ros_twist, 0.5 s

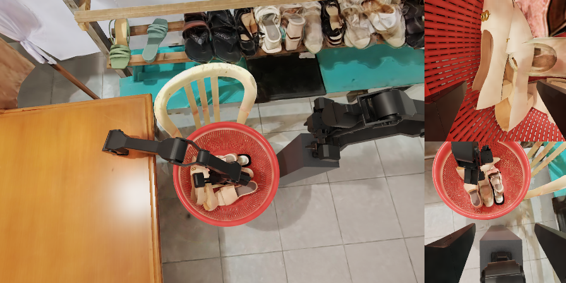R -3 -276 203, 1 41 -91, 100 -3 0, 71. L -117 55 -178, -12 44 -89, 15 -88 -45, 86. Camera -229 16 921, 27 2 -96, 1 -100 -1

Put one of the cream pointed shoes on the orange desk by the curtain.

right_twist: {linear: {x: 0.000, y: 0.000, z: 0.000}, angular: {x: 0.00, y: 0.00, z: 0.00}}
right_gripper: {position: 0.071}
left_twist: {linear: {x: -0.004, y: 0.011, z: -0.024}, angular: {x: 0.02, y: 0.01, z: -0.01}}
left_gripper: {position: 0.041}
